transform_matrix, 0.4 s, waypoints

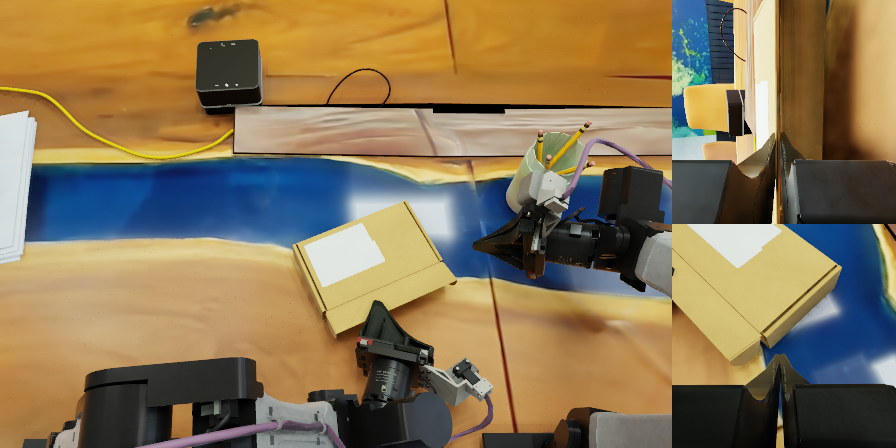R 286 -220 98, 33 88 -34, 93 -36 -2, 0. L 202 -73 56, 92 -30 -24, -29 -11 -95, 2. Camera -7 1 729, 46 -1 -89, -1 -100 1
right matrix: 0.141 0.933 0.332 0.286 0.309 -0.360 0.880 -0.220 0.941 -0.022 -0.339 0.098; gripper: 0.000
left matrix: -0.261 -0.287 0.922 0.202 -0.946 -0.112 -0.303 -0.073 0.190 -0.951 -0.242 0.056; gripper: 0.002

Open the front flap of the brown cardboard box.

right matrix: 0.140 0.932 0.333 0.287 0.310 -0.361 0.880 -0.214 0.940 -0.020 -0.340 0.094
left matrix: -0.241 -0.370 0.897 0.206 -0.937 -0.151 -0.315 -0.071 0.252 -0.917 -0.311 0.083; gripper: 0.000
